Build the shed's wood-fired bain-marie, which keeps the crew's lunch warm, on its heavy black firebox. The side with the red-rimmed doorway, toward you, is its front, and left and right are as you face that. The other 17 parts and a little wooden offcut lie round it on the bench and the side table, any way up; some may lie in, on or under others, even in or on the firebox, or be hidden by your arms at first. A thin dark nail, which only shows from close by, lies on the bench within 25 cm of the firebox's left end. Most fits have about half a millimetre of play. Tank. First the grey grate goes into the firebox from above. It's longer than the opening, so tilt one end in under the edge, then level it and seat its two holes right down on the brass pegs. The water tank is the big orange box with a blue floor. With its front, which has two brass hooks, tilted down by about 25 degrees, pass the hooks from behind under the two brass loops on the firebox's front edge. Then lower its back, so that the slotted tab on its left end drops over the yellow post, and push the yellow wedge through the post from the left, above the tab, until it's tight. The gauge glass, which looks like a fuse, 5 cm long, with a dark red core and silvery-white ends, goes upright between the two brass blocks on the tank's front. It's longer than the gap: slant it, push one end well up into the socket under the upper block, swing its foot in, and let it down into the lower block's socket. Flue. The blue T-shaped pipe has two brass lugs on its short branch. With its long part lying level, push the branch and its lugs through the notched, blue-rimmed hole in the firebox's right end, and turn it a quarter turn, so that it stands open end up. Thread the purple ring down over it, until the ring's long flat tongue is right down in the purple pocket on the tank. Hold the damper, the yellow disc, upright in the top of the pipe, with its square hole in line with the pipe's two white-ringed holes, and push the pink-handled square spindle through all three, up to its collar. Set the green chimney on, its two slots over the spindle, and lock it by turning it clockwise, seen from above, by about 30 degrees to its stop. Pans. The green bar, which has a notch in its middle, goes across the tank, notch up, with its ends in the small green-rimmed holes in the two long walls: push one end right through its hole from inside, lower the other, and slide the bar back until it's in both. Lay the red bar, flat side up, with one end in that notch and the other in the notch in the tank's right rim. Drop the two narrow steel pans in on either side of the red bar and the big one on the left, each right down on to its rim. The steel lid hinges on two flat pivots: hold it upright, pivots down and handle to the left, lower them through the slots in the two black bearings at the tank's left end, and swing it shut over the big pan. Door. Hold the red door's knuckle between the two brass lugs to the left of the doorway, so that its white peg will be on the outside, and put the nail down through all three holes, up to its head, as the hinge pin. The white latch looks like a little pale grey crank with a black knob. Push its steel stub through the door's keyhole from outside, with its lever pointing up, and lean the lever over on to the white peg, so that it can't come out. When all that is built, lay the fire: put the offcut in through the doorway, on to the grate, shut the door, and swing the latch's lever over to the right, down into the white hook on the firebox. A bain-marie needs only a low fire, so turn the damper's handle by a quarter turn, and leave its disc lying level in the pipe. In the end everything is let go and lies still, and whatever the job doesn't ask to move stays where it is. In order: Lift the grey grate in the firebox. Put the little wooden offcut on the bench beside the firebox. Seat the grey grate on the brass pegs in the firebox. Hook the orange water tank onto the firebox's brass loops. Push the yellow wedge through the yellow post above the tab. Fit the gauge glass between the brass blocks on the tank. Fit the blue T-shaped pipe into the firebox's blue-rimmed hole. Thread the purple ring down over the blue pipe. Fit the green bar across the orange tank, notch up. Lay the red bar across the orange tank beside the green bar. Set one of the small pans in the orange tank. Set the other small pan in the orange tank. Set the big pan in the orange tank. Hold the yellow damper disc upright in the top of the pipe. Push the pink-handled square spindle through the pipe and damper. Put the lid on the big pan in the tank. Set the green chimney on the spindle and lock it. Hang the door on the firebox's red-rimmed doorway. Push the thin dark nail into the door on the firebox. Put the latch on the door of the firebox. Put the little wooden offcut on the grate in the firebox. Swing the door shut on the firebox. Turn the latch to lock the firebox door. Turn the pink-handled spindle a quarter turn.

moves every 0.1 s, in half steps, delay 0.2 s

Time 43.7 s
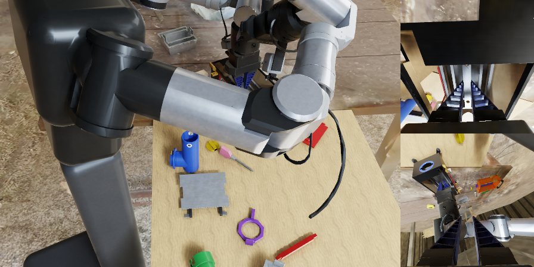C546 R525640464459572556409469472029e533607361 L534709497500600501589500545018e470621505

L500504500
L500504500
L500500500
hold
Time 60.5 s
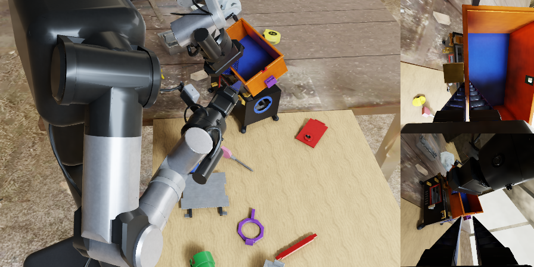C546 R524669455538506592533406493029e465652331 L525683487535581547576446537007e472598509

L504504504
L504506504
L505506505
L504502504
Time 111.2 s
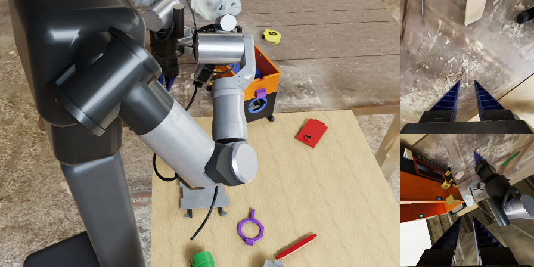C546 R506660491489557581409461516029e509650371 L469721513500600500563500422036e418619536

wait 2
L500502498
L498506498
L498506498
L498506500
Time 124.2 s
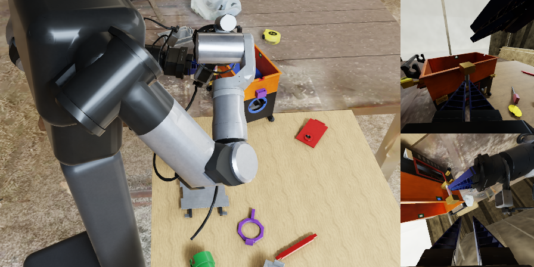C546 R506660491489557581409461516029e509650371 L511682493599501488488500401009e381657483

L500502500500500500520
L500502500500502500515
hold
hold
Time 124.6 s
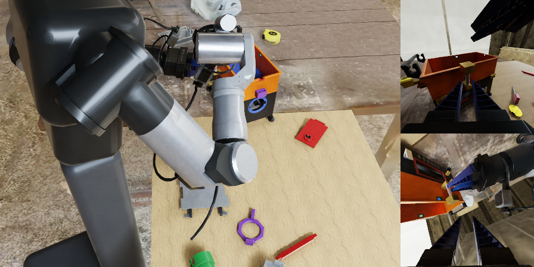C546 R506660491489557581409461516029e509650371 L511682493599501488488500401027e381657483

hold
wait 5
R498510482500484496540 L476500501
R498518464499470490540 L454498505
R507522457499470488531 L443500509
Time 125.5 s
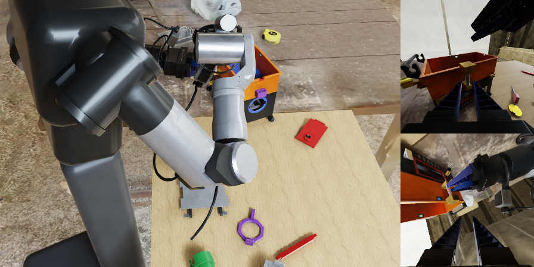C546 R505660491487557581409461513036e510650370 L511682493599500487487500401028e381656483

R503522457499468488512 L445500509
R505524455499468488500 L468502506
R505522455499468488500 L490502503
R503524455499468488500
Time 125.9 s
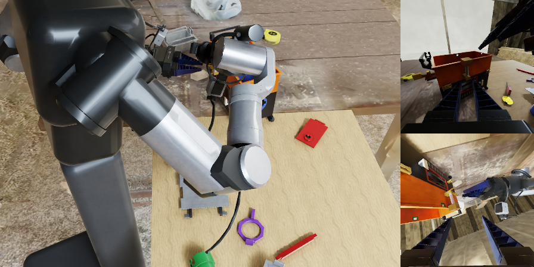C546 R504664482472559576405470489073e514644363 L501682494599501487487500401028e375653480

R503524455499468488500
R503524455499468488500
R503522455499468488500
R503522455499468488500
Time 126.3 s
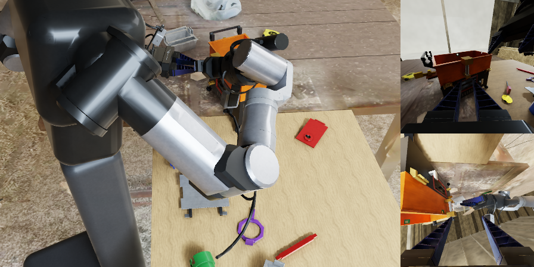C546 R503669473461562568408477468073e517641359 L500682495599501487487500401028e374653480

R503522455499466488500
R503522455497466488500
R501524456497468488500
R499524456499468488500e505496511
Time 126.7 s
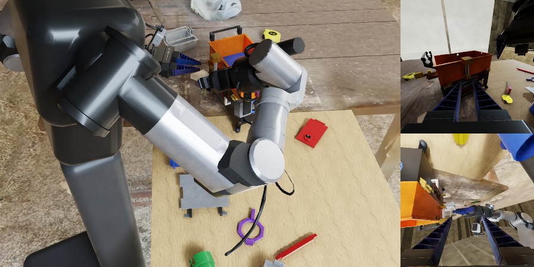C546 R503673463451566557418486445073e519638360 L500682495599501487487500401028e374653480

R499524454499466488500
R499520456499466488500
R499520456499466488500
R499522454499466488500
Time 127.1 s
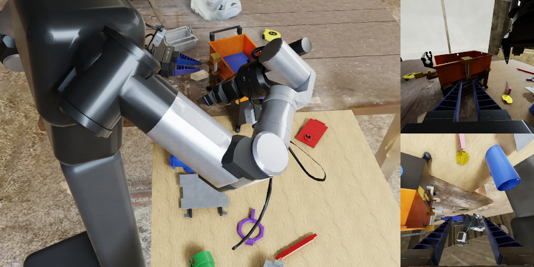C546 R503679452445573540435493424073e521636362 L500682495599501487487500401028e374653480

R499524454499466488500
R501524454498466486500
R501522454496466486500
R499512474497480492500
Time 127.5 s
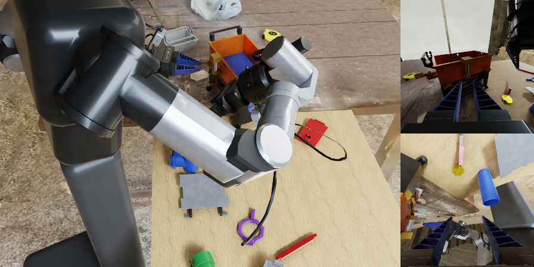C546 R502683443443578525457498410073e523634364 L500682495599501487487500401028e374653480

R500512480499484494500e512478499
R501516472499480492500e514474496
R500514470497480492500
R498508484500486496500
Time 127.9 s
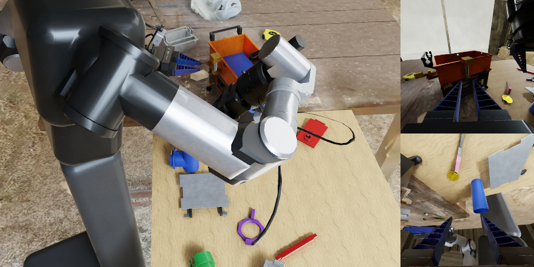C546 R502686437444582516471500404073e524631364 L500682495599501487487500401028e374653480

R501506488500490496500
R498508486500490496500e510482497
R498506486500490496500e510478497
R500506486500490496500
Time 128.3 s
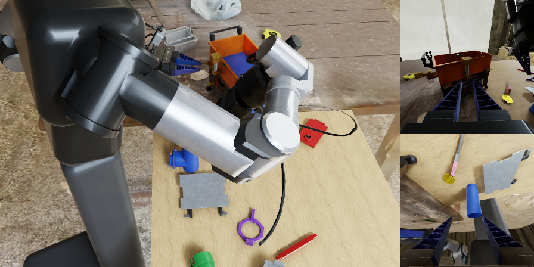C546 R502689432447584509482500402073e526629364 L500682495599501487487500401028e374653480

R499504490500492498500
R499504490500492498500
R501504490500492498500
R499504490500494498500e508482499
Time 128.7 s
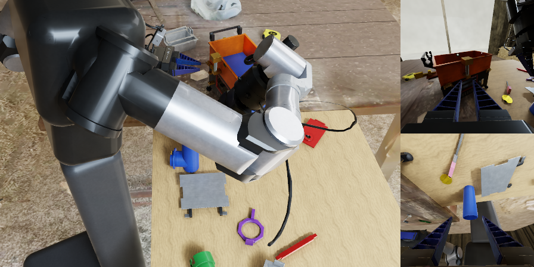C546 R502690430448585506489500401073e527627364 L500682495599501487487500401028e374653480

R500504496e508482499
hold
hold
hold
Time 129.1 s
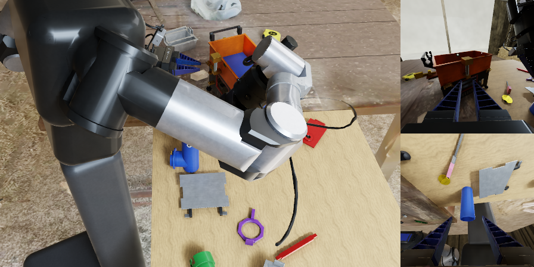C546 R502690429449586504492500400073e528625363 L500682495599501487487500401028e374653480

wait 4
R497504494500512498500
R493508491500526496500
R483524492500518498500
R472538499500506500500
R470544502
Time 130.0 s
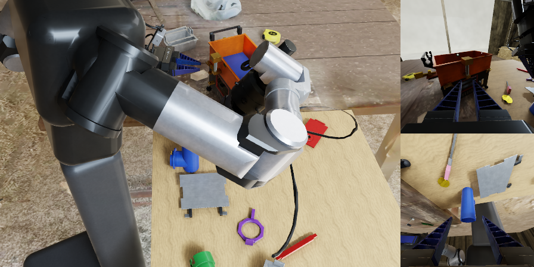C546 R501692428451587509481500402073e527625359 L500682495599501487487500401028e374653480

R474544501
R476542503
R478536503
R484526500
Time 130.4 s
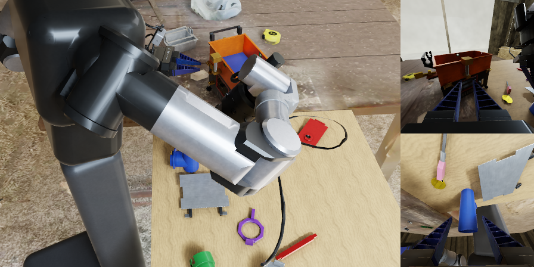C546 R496700429451587510480500402073e525629358 L500682495599501487487500401028e374653480

R488522499
R490520499
R490518499
R492516501
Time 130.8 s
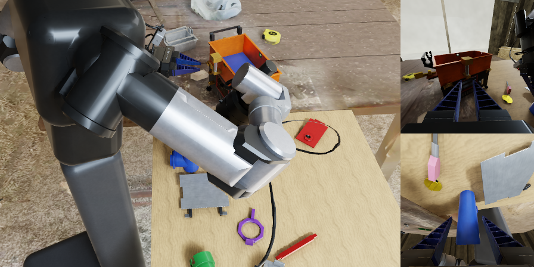C546 R493706429451587510480500402073e523632359 L500682495599501487487500401028e374653480

R492514501
R496510498
R496508498
R496510500
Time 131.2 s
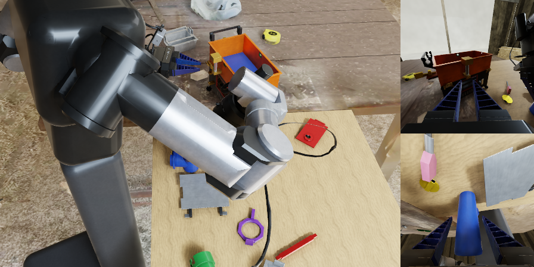C546 R491708430451586510480500402073e522634360 L500682495599501487487500401028e374653480

R494510501
R496508498
R498504498
hold
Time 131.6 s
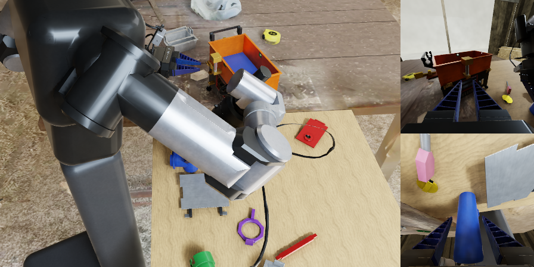C546 R490710430451586510480500402073e522635360 L500682495599501487487500401028e374653480

hold
hold
R500500500500500500460
R500500500500500500460
R500500500500500500460
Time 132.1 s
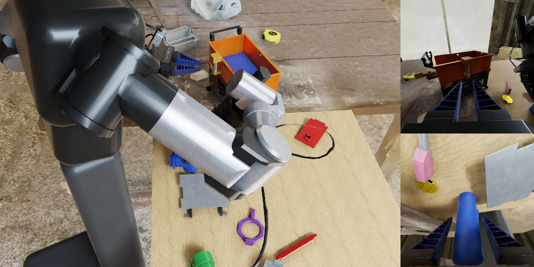C546 R490710430451586510480500402067e522635360 L500682495599501487487500401028e374653480

R500500500500500500460
R500500500500500500460
R500500500500500500460
hold
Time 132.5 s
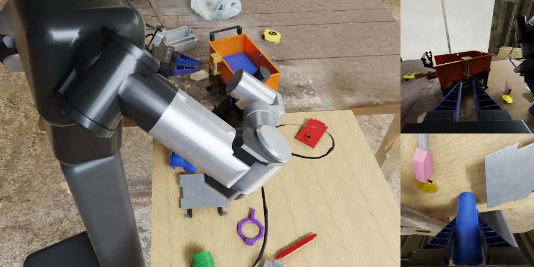C546 R490710430451586510480500402048e522635360 L500682495599501487487500401028e374653480

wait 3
R502478500 L508508485506500503500
R502456500 L516518468511502505500
R505448495511506491490 L522526449515506506500
R509454489520510484490 L527532442519506508500
R502472486515506488490 L519518457511504505500
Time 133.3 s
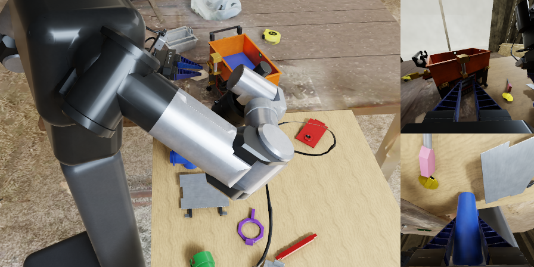C546 R491705429452587512478501402048e522632358 L502685491599504487487506401028e374653479

R499480490515506490490 L519520457511504505500
R503482490518510486490 L522532451517506508500
R502486486515508488490 L522530449515506508500
R501486490517508488490 L520532449517506508500
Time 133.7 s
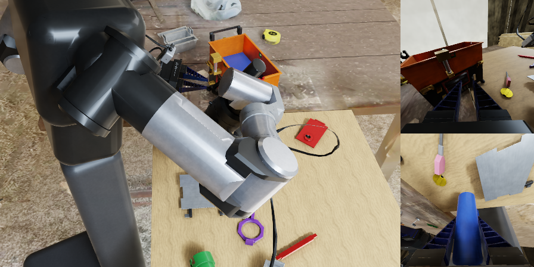C546 R492700427462589525472515405048e521627345 L506691482598511485483516403028e377655479

R507486491518510486490 L523534443519506510500
R503488490517508488490 L522530447515506508500e529508537
R509490493518510486490 L522528447515508506500
R515488494522514483490 L523536443517506510500
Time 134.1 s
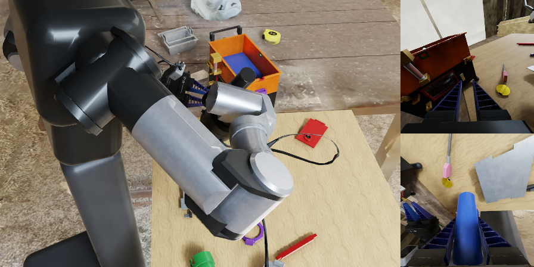C546 R494697425474588539468530410048e516622333 L511697471597520484479527406028e381657484

R507492495515508490490 L517526458513506507500
R510494499515508488490e468492468 L514518462509506505500e530508513
R525492505522514481490 L514522468511504505500
R525494505524516481490 L511510475506504501500
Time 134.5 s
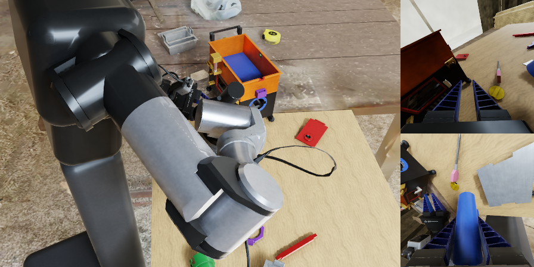C546 R497696424486585552466545418048e509618324 L515703462595526483474535410028e389658492

R527496507524514481490 L501504494
R529496511526514481490
R534498512526516481490
R536502512524516483490
